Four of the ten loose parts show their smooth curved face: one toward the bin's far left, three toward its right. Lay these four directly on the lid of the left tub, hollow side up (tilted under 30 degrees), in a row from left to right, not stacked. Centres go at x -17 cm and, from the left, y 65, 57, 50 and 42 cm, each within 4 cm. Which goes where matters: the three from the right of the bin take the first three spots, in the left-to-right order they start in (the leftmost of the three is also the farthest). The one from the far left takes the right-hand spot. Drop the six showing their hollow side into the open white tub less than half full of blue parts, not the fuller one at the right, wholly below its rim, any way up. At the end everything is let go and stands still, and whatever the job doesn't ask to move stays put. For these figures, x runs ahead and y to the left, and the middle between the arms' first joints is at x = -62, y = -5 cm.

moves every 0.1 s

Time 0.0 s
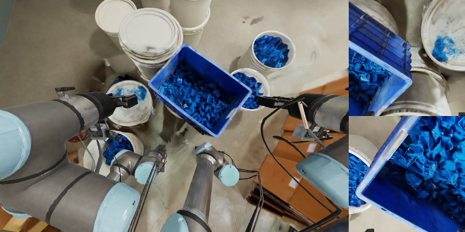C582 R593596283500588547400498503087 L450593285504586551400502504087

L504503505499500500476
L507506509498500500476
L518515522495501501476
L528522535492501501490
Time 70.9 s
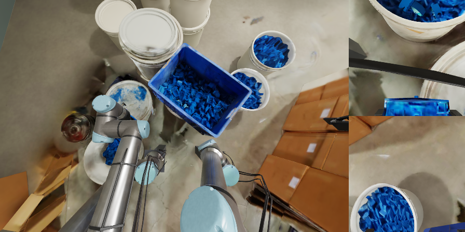C582 R642582265529595511423531444087 L420675266494599488419502559068

L402550446504498498490
L408550437504498498490
L416549427504498498490
L422549419504497499490
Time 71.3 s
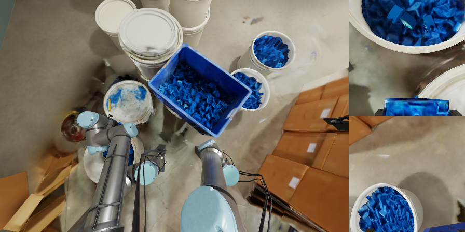C582 R642582265529595511423531444087 L397687253496600491418502557068

L428548414504497499490
L431548411504497499490
L433547409504497498490
L434547408504498498490
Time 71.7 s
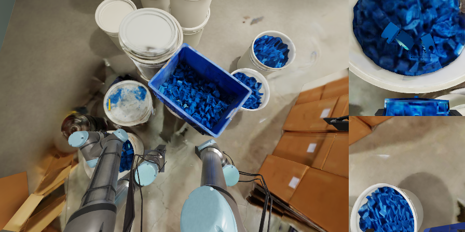C582 R642582265529595511423531444087 L380699232497600495417501555067

L435547407504498498490
L435548407504498498490
L438544413504498499490
L442541419504498499490
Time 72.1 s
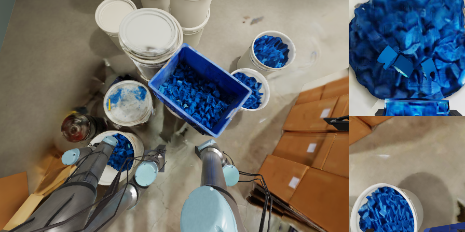C582 R642582265529595511423531444087 L364710211499600498416501554067

L454533435503498499490
L464526450
L477517467
L486510480
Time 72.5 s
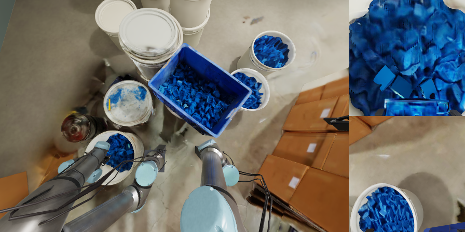C582 R642582265529595511423531444087 L355717197500600500415500553067

L492505490
L495502495
L497500498
L498500499
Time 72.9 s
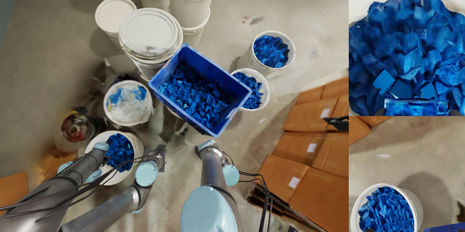C582 R642582265529595511423531444087 L354718195500600500415500552067

hold
hold
hold
hold
L500499501500500500514
